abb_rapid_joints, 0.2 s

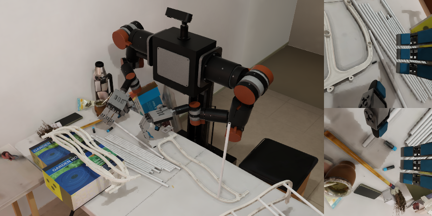R joints 83 -71 30 106 -68 -41 -138, 286 -311 81, 6 -54 -84, -99 6 -11, 53, tips -99 -58 140, -110 -126 142, -83 -143 139, -56 -158 135. L joints -75 -103 -22 77 -73 39 -82, 240 -13 101, 7 13 -99, 100 0 7, 41, tips -101 64 137, -100 117 136, -74 133 134, -45 144 128. Camera 1417 1106 1380, -62 -55 -56, -67 75 0
T_ROB_R: MoveAbsJ [82.6,-71.0,29.6,105.5,-67.9,-40.5,-137.6], vmax, fine, tool0;
T_ROB_R: g_MoveTo 53.4;
T_ROB_R: Set_thumb [-99.2,-58.3,140.3];
T_ROB_R: Set_index [-109.6,-126.5,141.7];
T_ROB_R: Set_middle [-82.9,-142.9,138.5];
T_ROB_R: Set_ring [-55.7,-158.1,135.0];
T_ROB_L: MoveAbsJ [-74.9,-103.2,-22.4,77.0,-72.9,39.4,-82.0], vmax, fine, tool0;
T_ROB_L: g_MoveTo 40.8;
T_ROB_L: Set_thumb [-100.6,63.9,136.5];
T_ROB_L: Set_index [-100.1,116.9,136.1];
T_ROB_L: Set_middle [-73.8,133.0,134.5];
T_ROB_L: Set_ring [-44.7,143.8,128.2];

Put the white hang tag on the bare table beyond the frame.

T_ROB_R: MoveAbsJ [82.3,-67.8,31.2,98.5,-82.5,-35.2,-125.0], vmax, fine, tool0;
T_ROB_R: g_MoveTo 54.9;
T_ROB_R: Set_thumb [-99.1,-58.9,139.9];
T_ROB_R: Set_ring [-55.7,-158.2,135.0];
T_ROB_L: g_MoveTo 42.5;
T_ROB_L: Set_index [-99.7,116.2,135.8];
T_ROB_L: Set_middle [-73.4,132.4,134.2];
T_ROB_L: Set_ring [-44.3,143.1,127.8];
